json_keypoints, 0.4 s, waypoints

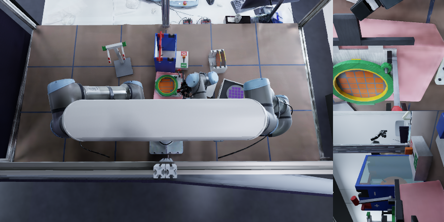R 349 -204 112, 84 55 0, 0 0 -100, 36. L 303 -102 228, 1 60 -80, -100 1 0, 16. Camera -141 -15 1607, 21 1 -98, -1 -100 -1
{"right": {"points": [249.2, -269.6, 111.7, 349.4, -203.5, 139.7, 349.5, -203.6, 83.7]}, "left": {"points": [302.5, -173.9, 323.9, 285.6, -101.4, 228.1, 321.3, -101.8, 228.1]}}

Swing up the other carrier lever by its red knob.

{"right": {"points": [249.4, -269.7, 111.6, 349.5, -203.7, 139.4, 349.6, -203.7, 84.0]}, "left": {"points": [299.6, -177.8, 322.8, 290.7, -103.9, 228.1, 310.7, -104.2, 228.2]}}
